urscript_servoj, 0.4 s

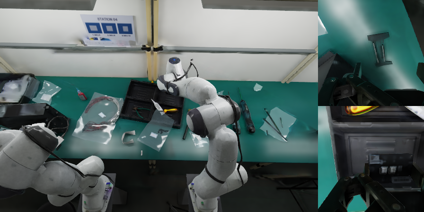R joints 20 29 -2 -101 -1 132 26, 641 -133 124, 3 -2 -100, 17 99 -2, 66. L joints 42 -7 16 -166 18 175 -18, 240 662 91, 14 22 -97, -84 54 0, 88. Camera -99 -24 1189, 50 -2 -87, 0 -100 2
servoj([0.3404, 0.5089, -0.0381, -1.7554, -0.0102, 2.2966, 0.4599]) # right
rq_move(64) # right
servoj([0.7395, -0.1140, 0.2744, -2.8949, 0.3213, 3.0466, -0.3168]) # left
rq_move(2) # left

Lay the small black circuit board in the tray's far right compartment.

servoj([0.3224, 0.7186, -0.0277, -1.6040, 0.0146, 2.3331, 0.4542]) # right
rq_move(180) # right
rq_move(0) # left
